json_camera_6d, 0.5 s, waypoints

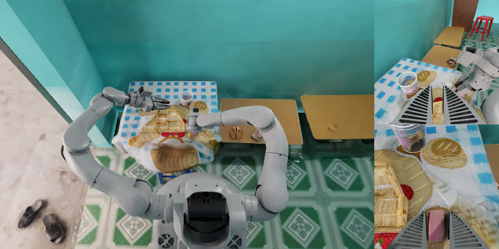R 51 22 1426, 4 11 99, 100 6 -5, 43. L -107 -113 1280, 78 5 62, 33 81 -48, 21. Camera 1502, -2 -51 -86
{"right": {"position": [0.051, 0.022, 1.426], "rotation": [0.061, -0.992, 0.110, 0.997, 0.056, -0.049], "gripper": 0.043}, "left": {"position": [-0.107, -0.113, 1.280], "rotation": [0.530, -0.579, -0.619, 0.325, 0.814, -0.482], "gripper": 0.021}}

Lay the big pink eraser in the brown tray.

{"right": {"position": [0.051, 0.021, 1.428], "rotation": [0.060, -0.993, 0.107, 0.997, 0.055, -0.048], "gripper": 0.020}, "left": {"position": [-0.107, -0.114, 1.279], "rotation": [0.531, -0.576, -0.622, 0.323, 0.816, -0.480], "gripper": 0.022}}
